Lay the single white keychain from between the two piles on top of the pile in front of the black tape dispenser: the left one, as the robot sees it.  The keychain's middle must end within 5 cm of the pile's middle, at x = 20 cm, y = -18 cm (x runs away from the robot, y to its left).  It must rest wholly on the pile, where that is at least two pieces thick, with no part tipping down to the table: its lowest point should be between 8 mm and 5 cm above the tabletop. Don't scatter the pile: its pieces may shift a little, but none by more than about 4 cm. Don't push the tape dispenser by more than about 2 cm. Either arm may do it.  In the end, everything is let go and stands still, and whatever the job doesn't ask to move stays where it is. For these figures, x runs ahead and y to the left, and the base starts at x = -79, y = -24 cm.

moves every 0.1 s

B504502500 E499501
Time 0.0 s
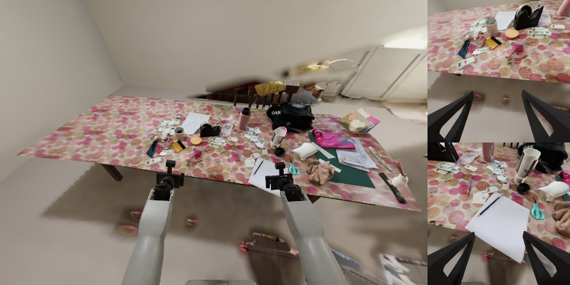C546 R588684363506564577599487503089e581651213 L446681364495561579599512497089e453651213 E500547

B509504500
B513506500
B517508500
B518509500
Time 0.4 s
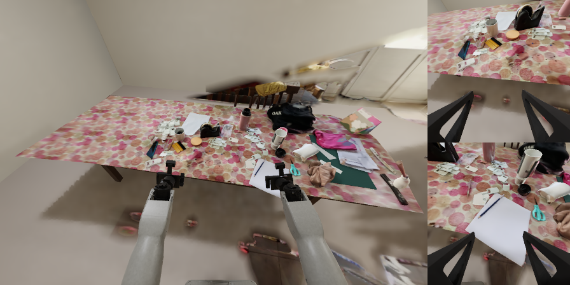C546 R588684363506564577599487503089e581651213 L446681364495561579599512497089e453651213 E500547

B518509500
B518510500
B518510500
B518510500
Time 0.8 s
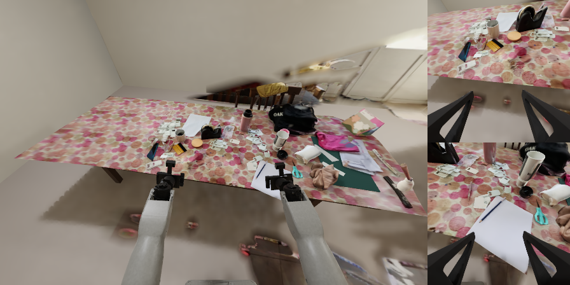C546 R588684363506564577599487503089e581651213 L446681364495561579599512497089e453651213 E500547

B519509500
B519509500
B518509500
B518509500
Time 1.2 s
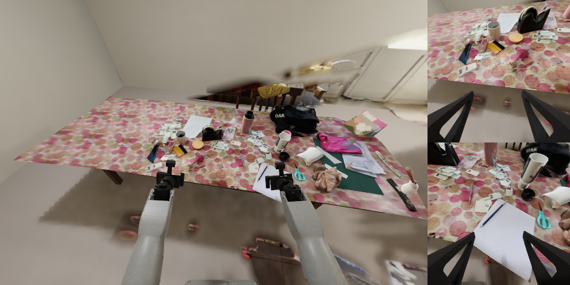C546 R588684363506564577599487503089e581651213 L446681364495561579599512497089e453651213 E500547

B518510500
B518510500
B518510500
B518510500
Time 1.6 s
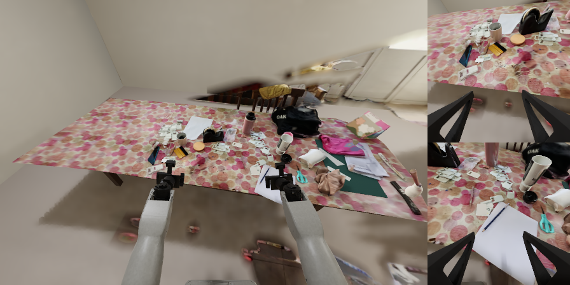C546 R588684363506564577599487503089e581651213 L446681364495561579599512497089e453651213 E500547

B518509500
B518509500
B519509500
B519509500
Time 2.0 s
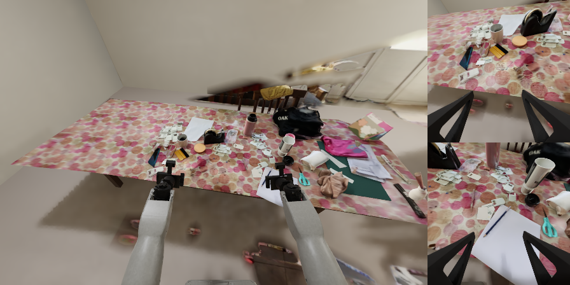C546 R588684363506564577599487503089e581651213 L446681364495561579599512497089e453651213 E500547

B519510500
B518510500
B518510500
B518510500
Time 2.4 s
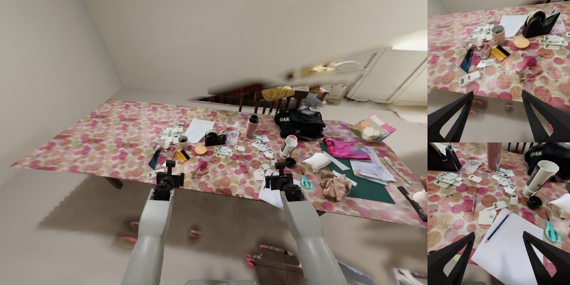C546 R588684363506564577599487503089e581651213 L446681364495561579599512497089e453651213 E500547

B518509500
B518509500
B518509500
B518509500
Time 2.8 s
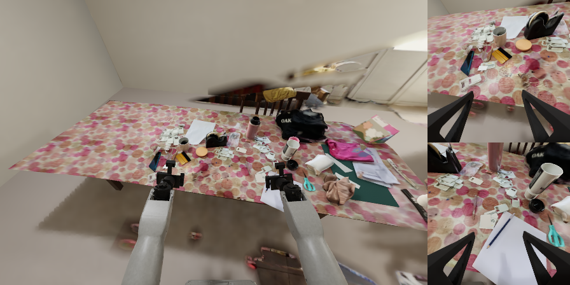C546 R588684363506564577599487503089e581651213 L446681364495561579599512497089e453651213 E500547

B518510500
B518510500
B519510500
B519509500
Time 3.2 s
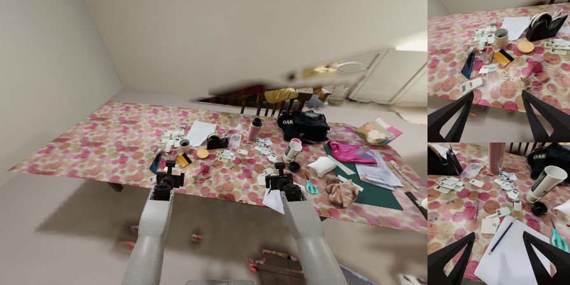C546 R588684363506564577599487503089e581651213 L446681364495561579599512497089e453651213 E500547

B519509500
B518509500
B518510500
B518510500
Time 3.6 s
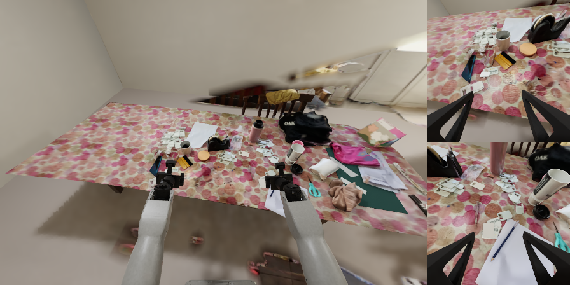C546 R588684363506564577599487503089e581651213 L446681364495561579599512497089e453651213 E500547

B518510500
B518509500
B518509500
B518509500
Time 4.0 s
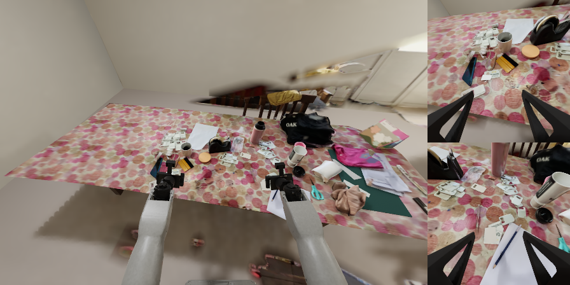C546 R588684363506564577599487503089e581651213 L446681364495561579599512497089e453651213 E500547

B518510500
B518510500
B519510500
B519509500
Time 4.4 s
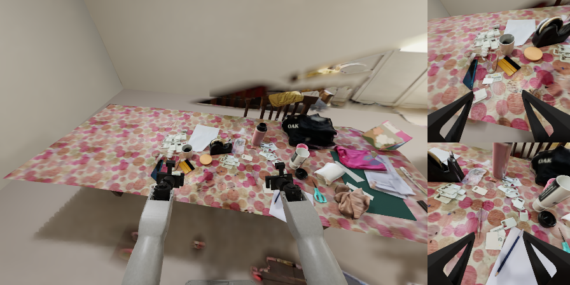C546 R588684363506564577599487503089e581651213 L446681364495561579599512497089e453651213 E500547

B519509500
B518509500
B518510500
B518510500
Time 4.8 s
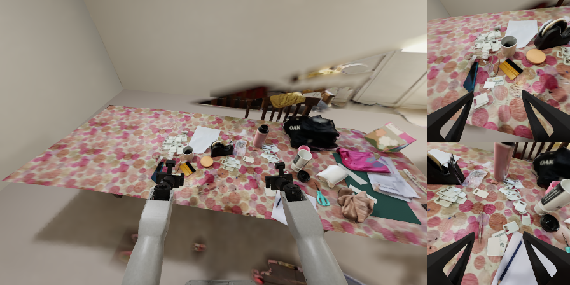C546 R588684363506564577599487503089e581651213 L446681364495561579599512497089e453651213 E500547

B518510500
B518509500
B518509500
B518509500
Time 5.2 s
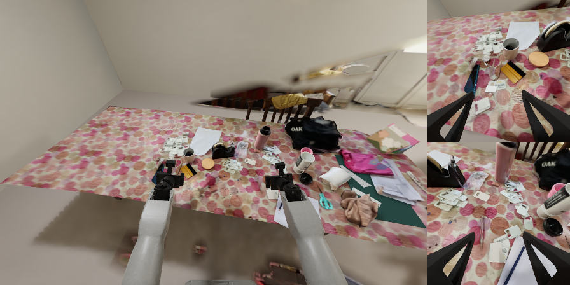C546 R588684363506564577599487503089e581651213 L446681364495561579599512497089e453651213 E500547

B518509500
B518510500
B518510500
B518510500
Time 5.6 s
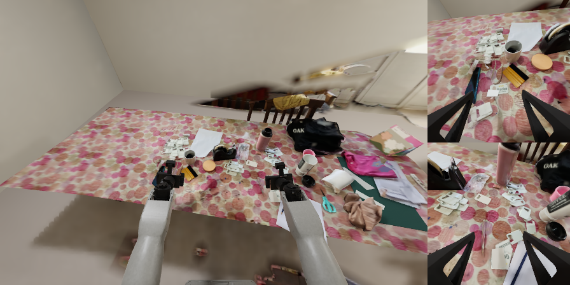C546 R588684363506564577599487503089e581651213 L446681364495561579599512497089e453651213 E500547

B519510500
B519509500
B519509500
B518509500
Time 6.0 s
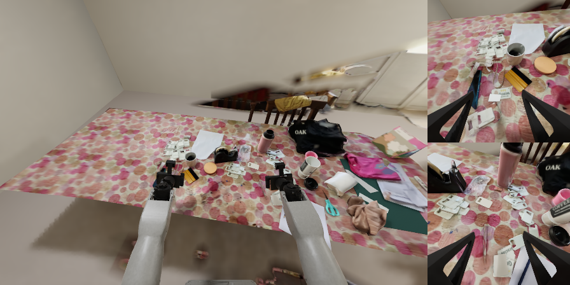C546 R588684363506564577599487503089e581651213 L446681364495561579599512497089e453651213 E500547

B518509500
B518510500
B518510500
B518510500
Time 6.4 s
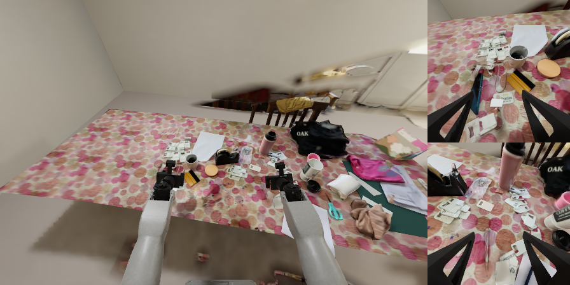C546 R588684363506564577599487503089e581651213 L446681364495561579599512497089e453651213 E500547

B518510500
B518509500
B518509500
B518509500
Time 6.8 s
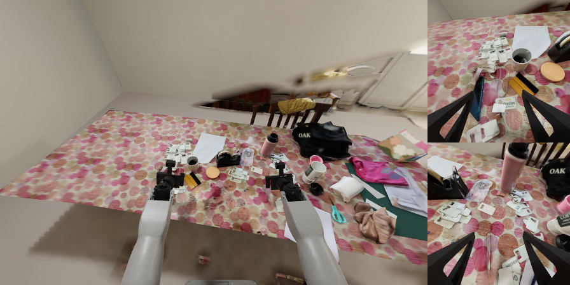C546 R588684363506564577599487503089e581651213 L446681364495561579599512497089e453651213 E500547

B518509500
B519510500
B519510500
B519510500
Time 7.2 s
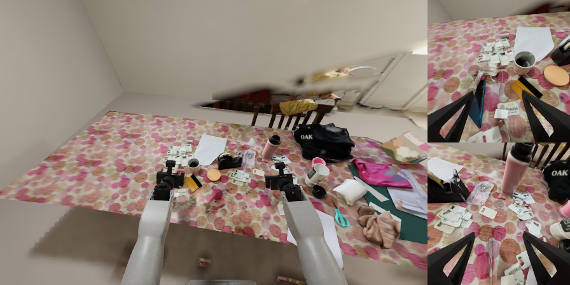C546 R588684363506564577599487503089e581651213 L446681364495561579599512497089e453651213 E500547

B518510500
B518509500
B518509500
B518509500
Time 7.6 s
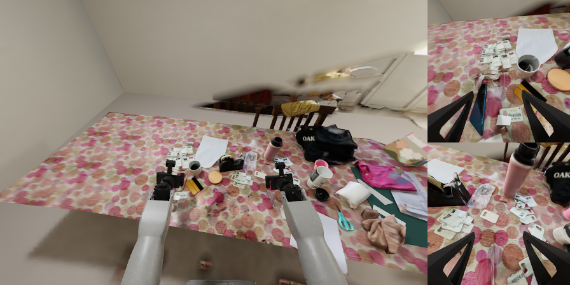C546 R588684363506564577599487503089e581651213 L446681364495561579599512497089e453651213 E500547

B518509500
B518510500
B518510500
B518510500
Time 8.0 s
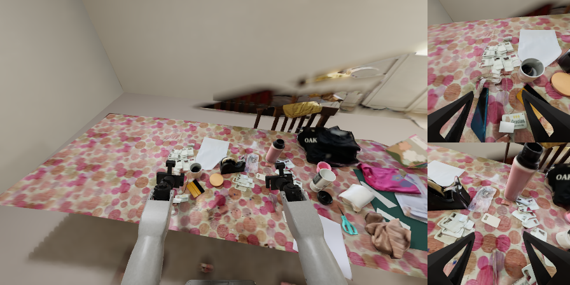C546 R588684363506564577599487503089e581651213 L446681364495561579599512497089e453651213 E500547

B518509500
B519509500
B514507500
B509505500
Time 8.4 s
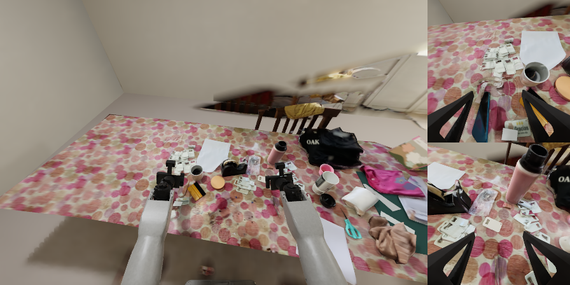C546 R588684363506564577599487503089e581651213 L446681364495561579599512497089e453651212 E500547

B505504500
hold
hold
hold
hold
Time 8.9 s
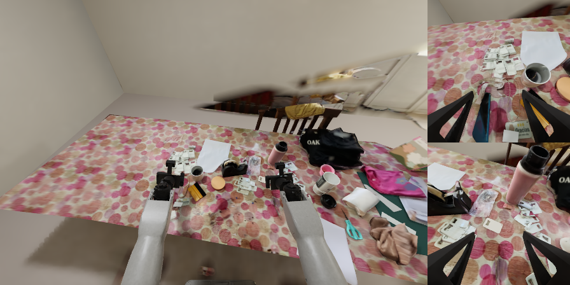C546 R588684363506564577599487503089e582651213 L446681364495561579599512497089e453651213 E500547

R499503503496493498477
R498507507493486496477
R504507510491483493487
R513504512492485492500
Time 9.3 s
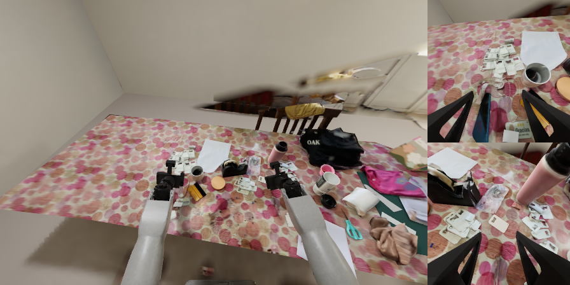C546 R584687364495570571597486520064e591650217 L446681364495561579599512497089e453651213 E500547

R510505512492485492500
R505506511491484493500
R505507510491484493500
R507506512491485492500
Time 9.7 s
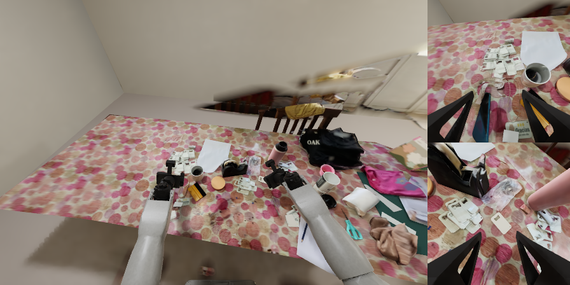C546 R583692368485580558586482547064e609643229 L446681364495561579599512497089e453651213 E500547

R511506513492485491500
R510505514492485491500
R508506513491486491500
R508506514491486491500
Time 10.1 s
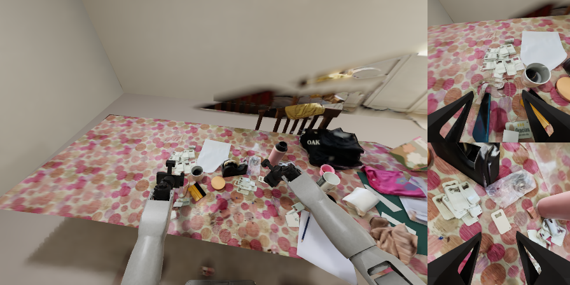C546 R583697370483589542571482568064e619635243 L446681364495561579599512497089e453651213 E500547

R507506515491487492500
R507506515490487492500
R507508515490488491500
R505508514489487491500
